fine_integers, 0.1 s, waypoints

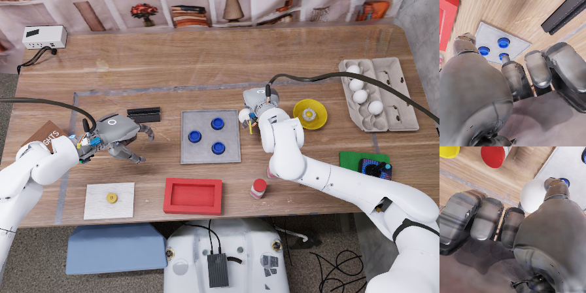R 557 -86 138, 0 0 -100, -97 23 0, 41, tips -53 -138 233, -50 -190 233, -19 -137 131, 1 -142 128, 18 -151 119. L 461 217 157, -5 -17 -98, 95 -31 0, 53, tips -84 133 223, -84 198 223, -42 139 132, -21 145 131, -2 149 119. Camera 102 24 1036, 37 -2 -93, -6 -100 0
55747,-8592,13776,-19495,24625,50,4121,-5290,-13815,23251,-5029,-19045,23316,-1897,-13740,13119,70,-14201,12825,1809,-15063,11899,46114,21662,15671,24467,17852,-2190,5336,-8410,13301,22266,-8418,19780,22293,-4167,13864,13157,-2071,14469,13141,-171,14921,11930

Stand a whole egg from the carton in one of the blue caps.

55765,-4674,13303,-20355,23993,-48,2798,-5322,-13748,23261,-5036,-19063,23317,-1895,-13736,13126,70,-14201,12825,1809,-15063,11899,46012,21796,15499,24519,17846,-2225,5582,-8405,13314,22266,-8412,19763,22293,-4167,13865,13154,-2071,14470,13140,-171,14921,11931
